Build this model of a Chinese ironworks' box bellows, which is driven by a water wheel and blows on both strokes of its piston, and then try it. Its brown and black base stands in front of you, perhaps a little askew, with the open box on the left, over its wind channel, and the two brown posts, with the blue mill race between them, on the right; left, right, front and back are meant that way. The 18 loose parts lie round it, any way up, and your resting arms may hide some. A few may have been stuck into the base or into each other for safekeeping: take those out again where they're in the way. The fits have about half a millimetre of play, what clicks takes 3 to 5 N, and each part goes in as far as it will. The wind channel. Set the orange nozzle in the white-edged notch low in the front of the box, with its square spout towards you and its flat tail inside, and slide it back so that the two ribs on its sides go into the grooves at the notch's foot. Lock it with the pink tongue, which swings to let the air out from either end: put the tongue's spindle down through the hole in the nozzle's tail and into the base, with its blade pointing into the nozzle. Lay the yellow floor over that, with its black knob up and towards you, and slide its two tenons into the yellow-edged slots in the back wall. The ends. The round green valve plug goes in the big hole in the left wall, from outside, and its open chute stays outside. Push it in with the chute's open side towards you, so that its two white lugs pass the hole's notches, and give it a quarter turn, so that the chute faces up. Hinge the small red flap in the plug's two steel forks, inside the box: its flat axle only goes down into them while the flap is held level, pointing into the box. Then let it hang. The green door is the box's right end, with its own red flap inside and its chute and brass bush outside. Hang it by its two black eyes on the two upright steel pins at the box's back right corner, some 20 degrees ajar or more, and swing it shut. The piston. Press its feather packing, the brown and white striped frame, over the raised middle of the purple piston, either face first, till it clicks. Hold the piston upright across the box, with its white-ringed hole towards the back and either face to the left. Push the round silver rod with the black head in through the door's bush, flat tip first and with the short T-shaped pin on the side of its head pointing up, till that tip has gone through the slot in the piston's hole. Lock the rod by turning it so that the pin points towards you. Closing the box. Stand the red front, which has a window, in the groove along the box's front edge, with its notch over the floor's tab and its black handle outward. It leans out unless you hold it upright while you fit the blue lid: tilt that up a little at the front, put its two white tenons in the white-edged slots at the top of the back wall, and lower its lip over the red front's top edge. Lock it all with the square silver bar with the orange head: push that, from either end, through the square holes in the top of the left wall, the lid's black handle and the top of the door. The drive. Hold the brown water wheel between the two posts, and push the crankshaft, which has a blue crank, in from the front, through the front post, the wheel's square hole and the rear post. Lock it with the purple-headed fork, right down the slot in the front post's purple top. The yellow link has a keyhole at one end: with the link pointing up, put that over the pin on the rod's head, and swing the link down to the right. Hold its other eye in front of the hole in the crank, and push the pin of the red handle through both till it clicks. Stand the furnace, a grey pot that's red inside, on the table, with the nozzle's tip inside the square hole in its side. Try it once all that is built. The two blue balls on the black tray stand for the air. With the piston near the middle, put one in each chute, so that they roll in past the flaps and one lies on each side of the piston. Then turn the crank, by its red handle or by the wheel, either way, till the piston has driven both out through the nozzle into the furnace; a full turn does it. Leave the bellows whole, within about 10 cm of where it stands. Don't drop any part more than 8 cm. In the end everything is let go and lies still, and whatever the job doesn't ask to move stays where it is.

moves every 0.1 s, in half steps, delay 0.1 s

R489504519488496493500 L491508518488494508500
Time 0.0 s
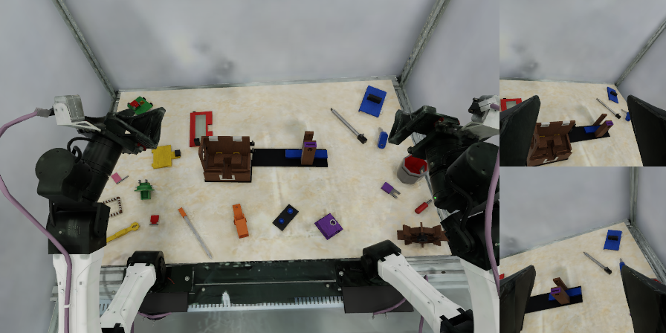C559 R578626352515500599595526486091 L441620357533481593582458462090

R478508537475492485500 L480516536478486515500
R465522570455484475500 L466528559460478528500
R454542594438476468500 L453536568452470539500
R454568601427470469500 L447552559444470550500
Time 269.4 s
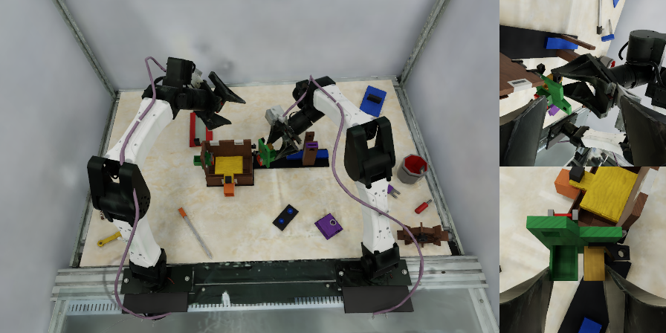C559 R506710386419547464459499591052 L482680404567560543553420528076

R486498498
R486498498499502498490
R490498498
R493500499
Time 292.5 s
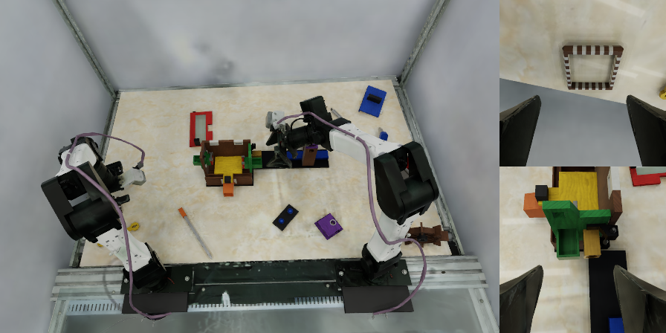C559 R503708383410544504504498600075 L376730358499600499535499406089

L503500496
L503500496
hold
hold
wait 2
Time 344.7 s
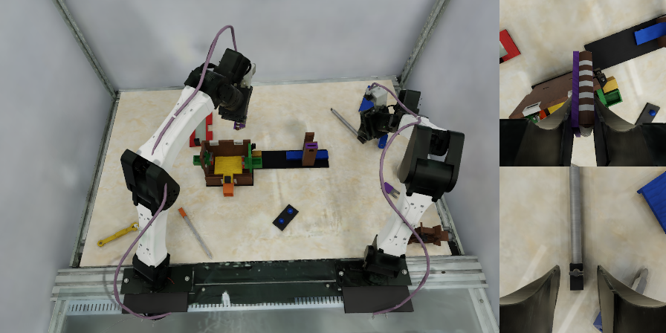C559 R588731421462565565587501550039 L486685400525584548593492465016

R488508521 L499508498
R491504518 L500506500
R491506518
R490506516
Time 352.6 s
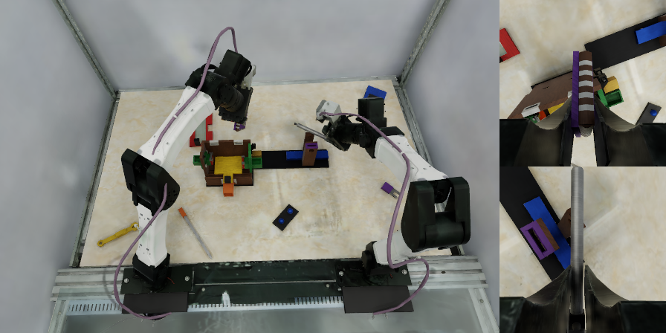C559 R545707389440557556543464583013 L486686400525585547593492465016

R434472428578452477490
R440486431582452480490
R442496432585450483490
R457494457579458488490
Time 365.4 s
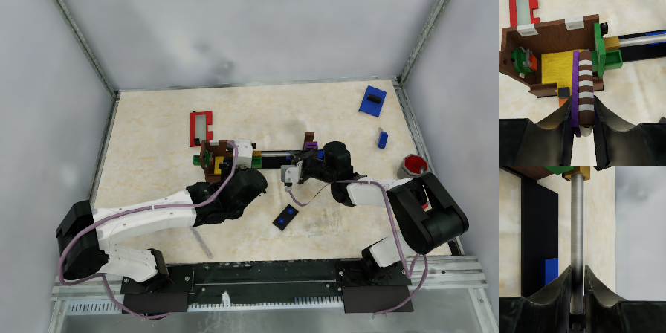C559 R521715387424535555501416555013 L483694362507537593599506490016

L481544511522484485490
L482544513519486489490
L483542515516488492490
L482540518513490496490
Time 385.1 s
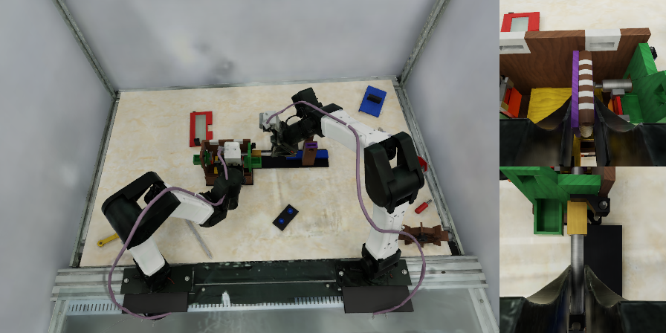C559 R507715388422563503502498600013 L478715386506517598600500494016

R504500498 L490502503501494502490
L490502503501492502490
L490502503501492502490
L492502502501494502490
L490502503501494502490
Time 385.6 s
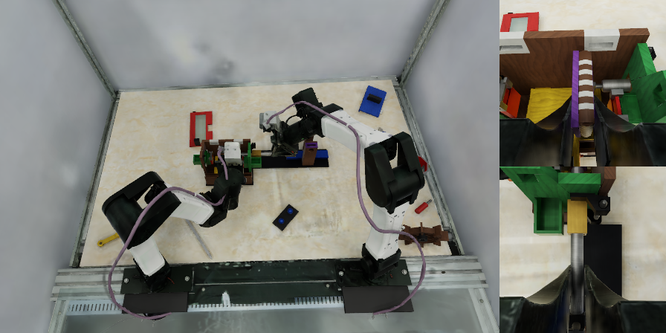C559 R507715388423563503502498600013 L478715386506517598600499494016

L492502502
L494502501
L494502501
R497500499 L494504501
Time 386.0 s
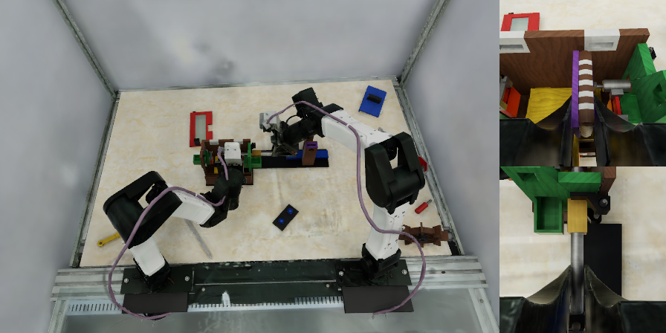C559 R507715388423564503502497600013 L479715386505516599600499495016

R496500500 L494504501
R494500501 L496504500
R494500501 L496504500
R494500501 L496504500
R491500500 L496506500
R491500500 L496506500
R491500500 L496506500
R491500500 L496506500
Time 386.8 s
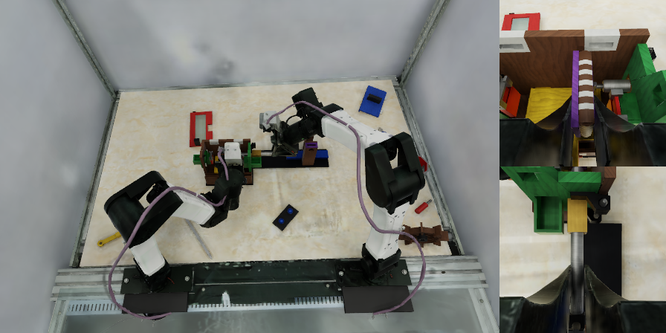C559 R507715388423564503502497600013 L479715386505516599600499495016

R489500501 L496506500
R489500501 L496506500
R489500501 L496508500
R489500501 L496508500
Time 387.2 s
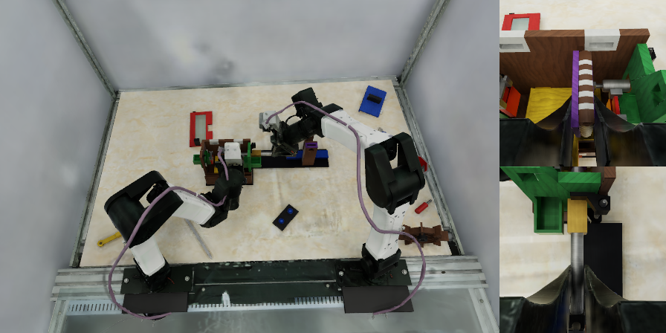C559 R507715388424564504503498600013 L479715386505516599600499495016

R489500501 L496508500
R491500500 L496508500
R492500502 L496506500
R492500502 L496506500
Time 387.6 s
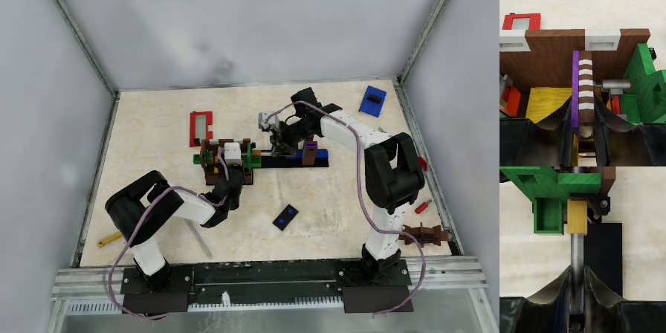C559 R507715388424565504504498600013 L478715386504515599600499496016

R492500502 L497506499
R492500502 L497506499
R494500501 L497506499
R494500501 L497506499
R494500501 L497506499
R494500501 L497504499
R494500501 L499504498
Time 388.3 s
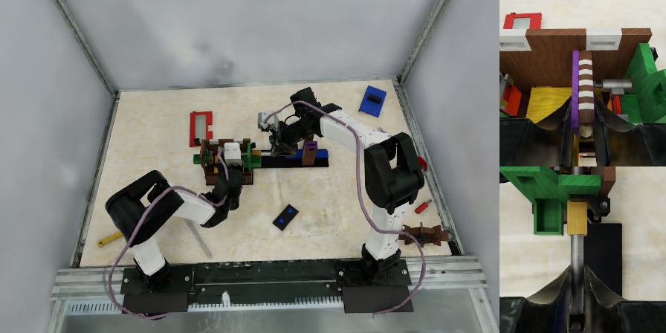C559 R506715388424565504503498600013 L478715387504516599600499496016

R496500500 L499504498
hold
hold
hold
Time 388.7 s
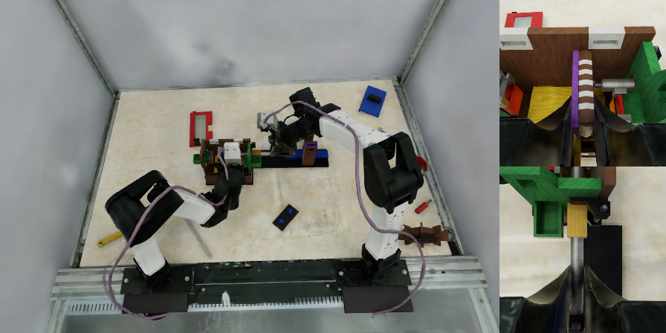C559 R506715388424565504503498600013 L478716387504516599600500496016

hold
L501502497497500499490
L501502497496500500490
L501502497494500501490
L499502498492500502490
L501502497491500500490
L501502497491502500490
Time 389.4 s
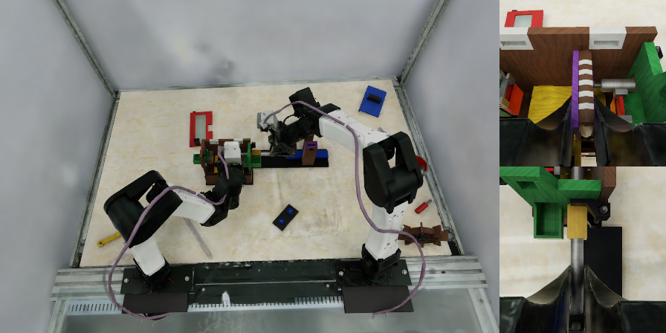C559 R505715388423564503502498600013 L478716387503518598600500497016

R502498499 L501502497491502500490
L501502497492502502490
R502500499 L501502497494500501490
L500500496494500501490
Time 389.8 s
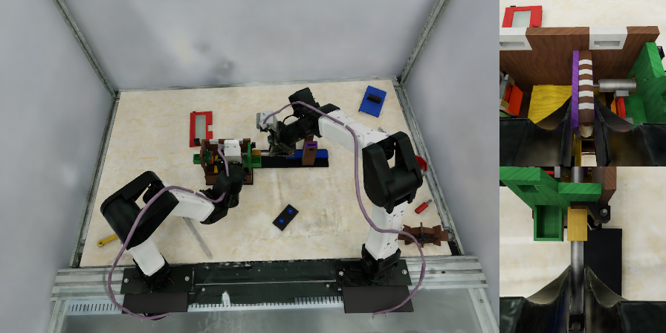C559 R505715388423564503502498600013 L478716387503521598600500497016

L500500496
R500500500 L500500496
L503500496
hold
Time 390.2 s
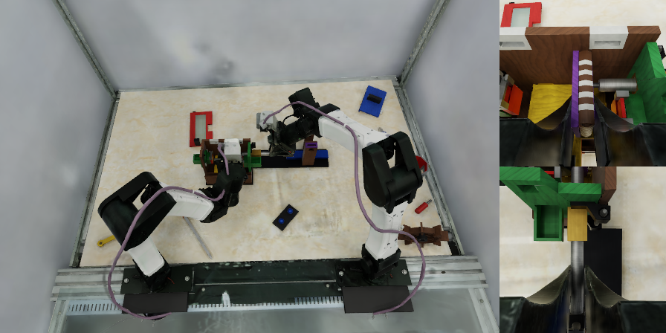C559 R505715388423564503502498600013 L478716387503523597600500497016

hold
hold
hold
hold
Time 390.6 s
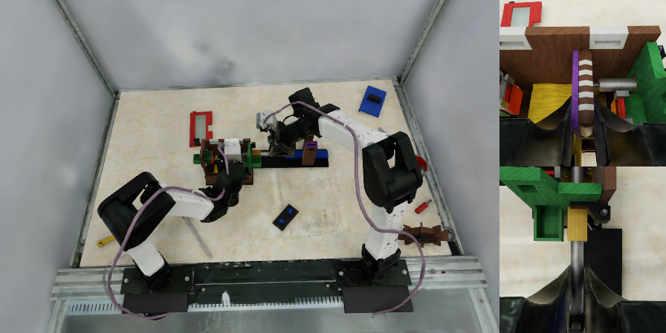C559 R505715388423564503502498600013 L478716387503524597600500497016

R496500500
R491500500
R488500499
R488498499
R489500501
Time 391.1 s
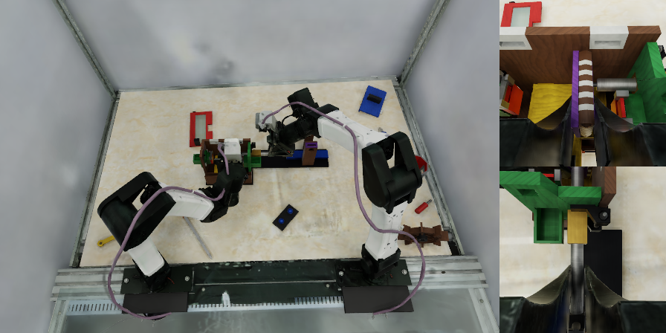C559 R504715388423564504503498600013 L478716387503524597600500497016

R488500499
R487500500
R487500500
R489500501
R489500501
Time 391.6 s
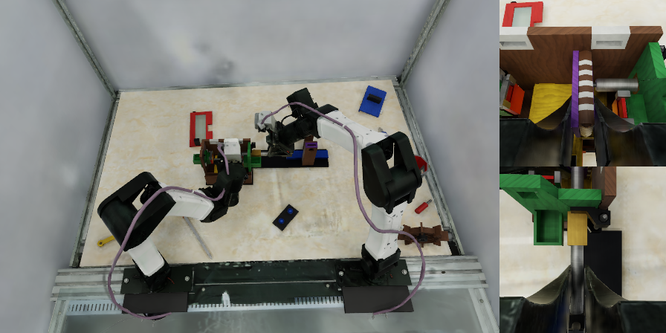C559 R504715388423564504503497600013 L477716387502524597600500497016

R489498501
R491500500
R494500501
hold
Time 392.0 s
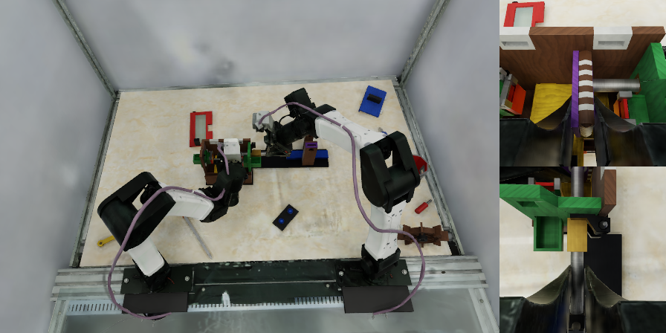C559 R502715388423564504503497600013 L477716387502523597600500498016

R504500500
R504498500
R504500498
R504498500
R504500498
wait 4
R502500499
R500500500 L504500500
R499500498 L506500499
R497500499 L506500499
L508500498
R496500500 L509500500
R496500500 L509500500
R496500500 L507500501
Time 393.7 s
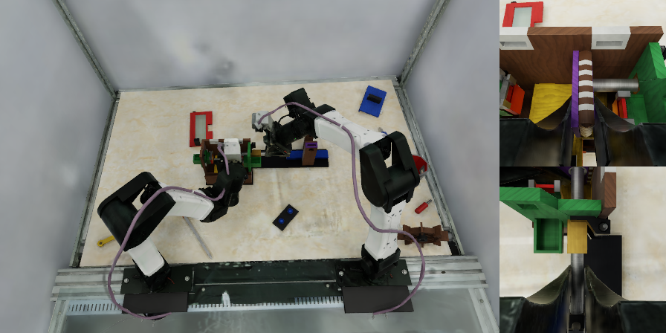C559 R502715388423564504503498600013 L478716387503524597600500497016

R496500500 L504500500
R496500500
R496500500
R496500500
R496500500
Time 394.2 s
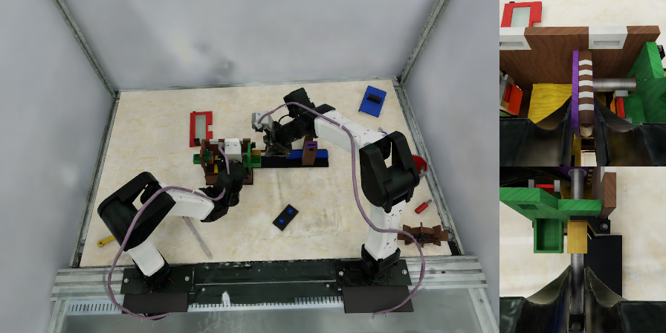C559 R502715388423564504503498600013 L478716387503524597600500497016

R496500500
R496500500
R496500500
R496500500
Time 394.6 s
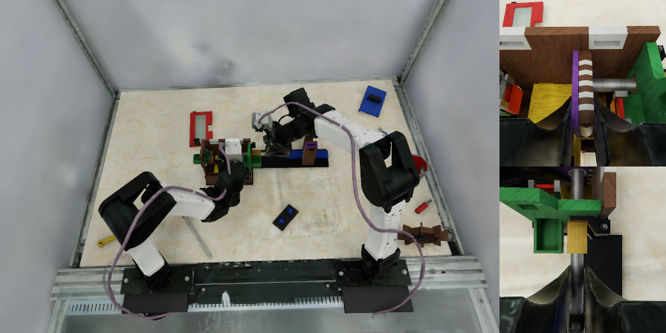C559 R502715388423564504503498600013 L478716387501523597600501498016

R496500500
R496500500
R496500500
R496500500
R496500500512500501490
R496500500522500500490
R497500499536500500490
R500500500544500499490 L506500499
R500500500547500500490 L506500499
R500500500547500500490 L506500499
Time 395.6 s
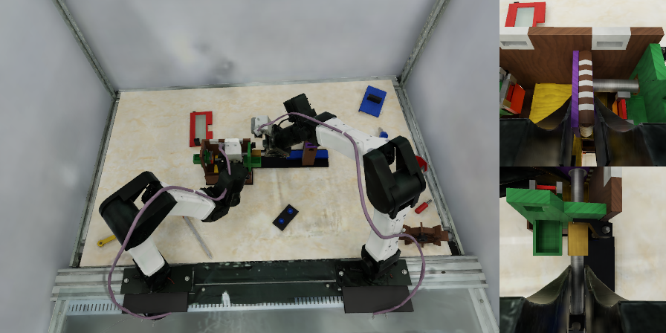C559 R501715388424563514503482598013 L477716387500523597600501499016

R500500500539500499490 L506498499
R501500502533500499490 L506498499
R501500502524500499490 L506500499
R501500502521498498490 L506498499
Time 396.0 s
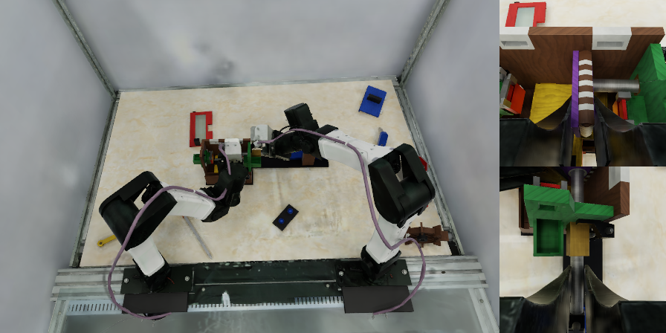C559 R501715388424560524503467594013 L477716387500523597600501499016

R501500502518498500490 L506498499
R501500502515498499490 L506498499
R501500502515500499490 L506498499
R501500502513500500490 L506498499
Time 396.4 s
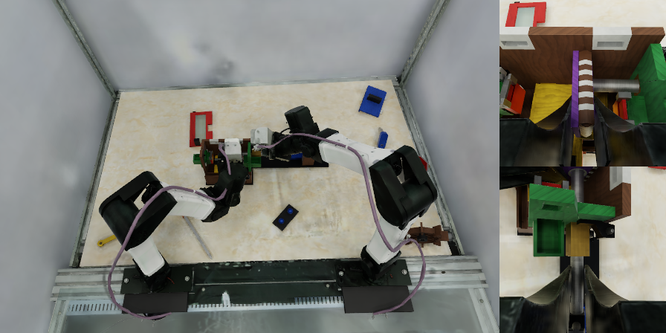C559 R501715388424560525503464593013 L477716387500523597600501499016

R501500502513500500490 L506498499
R501500502511498499490 L506498499
R501500502511498499490 L506500499
R501500502511498499490 L506500499
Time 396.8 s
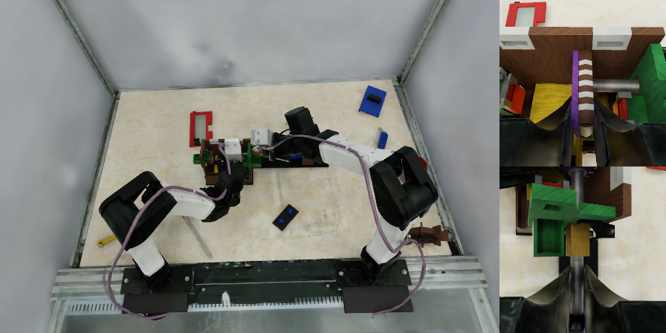C559 R501715388424559526503463593013 L477716387500523597600501499016

R501500502509498500490 L506500499
R501500502509498500490 L506498499
R501500502509498500490 L506500499
R501500502509498500490 L506500499
R501500502509498500490 L506498499
R501500502509498500490 L506500499
R501500502509498500490 L506500499
R501500502509498500490 L506498499
R501500502509498500490 L506500499
R503500501509498500490 L502500499
R503500501509498500490 L497500499
R504500500509498500490 L496500500
R505500502509498500490 L493500499
R504500500509500500490 L493500499499504498514
R504500500508500498490 L495500498499504498508
R504500500508498498490 L495500498499504498507
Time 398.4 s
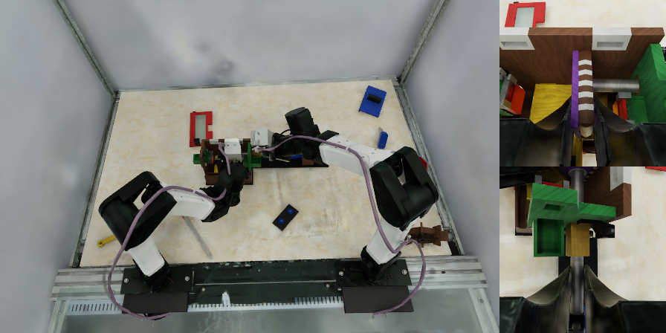C559 R501715388424559527503461592013 L478716387503524597600500497025

R504500500 L489500501
R506500499 L488500499
R506500499 L488498499
R506500499 L488498499
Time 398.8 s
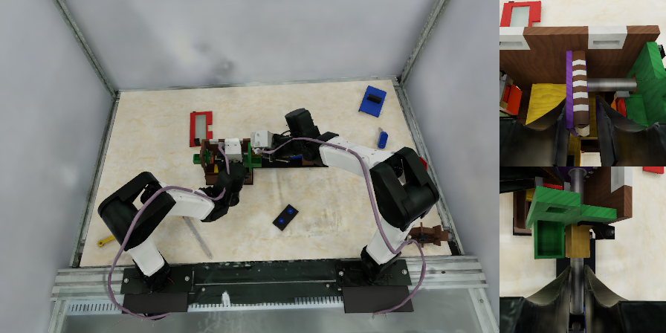C559 R501715388424558528502459591013 L478716387503524597600500497024

R504500500 L488500499
R504500500 L487500502
R504500500 L487486478
R504502500 L486474453
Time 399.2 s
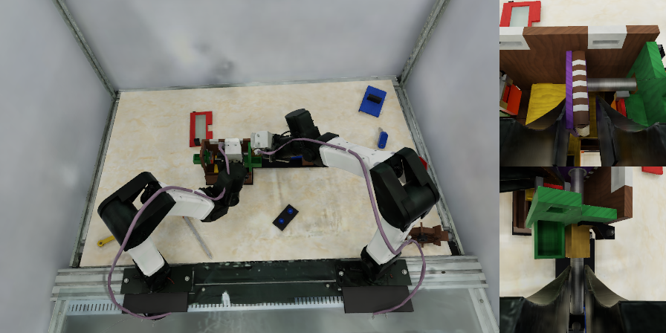C559 R501715388424558528501458591013 L478716386504525597600500495024

R504500500 L485460429
R504500500 L483450415504492498500
L480462436504488500500
R504500498505504502490 L475466445505484497500
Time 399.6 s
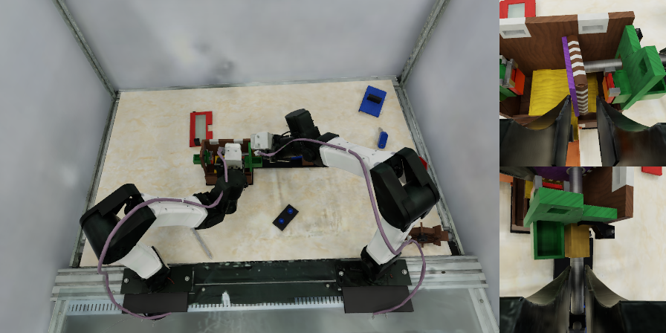C559 R501715389424558528500457590013 L480711376510526596599501490025

R501500497514504502490 L472470451505482497500
R502500499523504502490 L441476462504472507500
R503500501518502500490 L422484482506464513500
R503500501521502498490 L413490491505460515500
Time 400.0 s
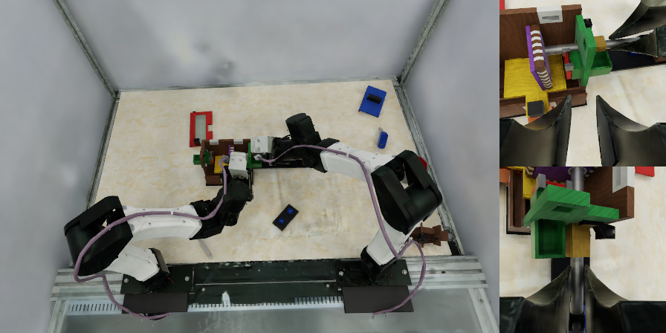C559 R501715388424555534502450586013 L488706366523526594597491478024

R503500501523500498490 L411492497506458517500
R503500501526500498490 L413490496509458518500
R504500503523500498490 L416484501512458516500
R504500503521500498490 L419482506512458516500
